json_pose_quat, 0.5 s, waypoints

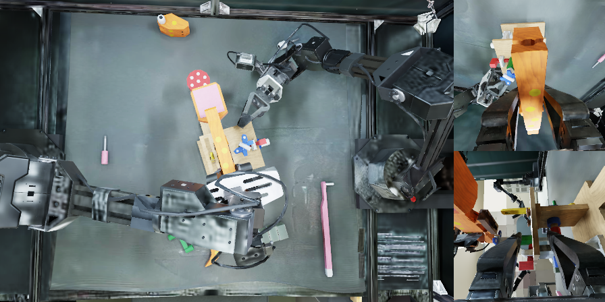R 112 -65 117, -75 66 0, -2 -2 -100, 36. L 3 -31 253, 26 0 -96, -29 95 -8, 22. Camera 10 10 846, 5 -6 -100, 1 -100 6
{"right": {"position": [0.112, -0.065, 0.117], "rotation": [0.640, -0.650, -0.281, 0.298], "gripper": 0.036}, "left": {"position": [0.003, -0.031, 0.253], "rotation": [0.131, -0.149, 0.980, -0.020], "gripper": 0.022}}

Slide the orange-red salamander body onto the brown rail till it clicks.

{"right": {"position": [0.097, -0.051, 0.117], "rotation": [0.641, -0.651, -0.278, 0.297]}, "left": {"position": [-0.009, -0.037, 0.203], "rotation": [0.131, -0.146, 0.980, 0.013], "gripper": 0.000}}
